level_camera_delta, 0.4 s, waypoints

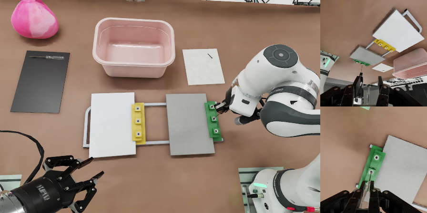R 311 718 285, 1 100 1, -92 1 -39, 10. L -108 542 51, 56 67 49, -65 0 76, 38. Camera 859, 9 92 37, 99 -10 0

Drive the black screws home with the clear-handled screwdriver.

R500496500500499500490 L500500500500500500501
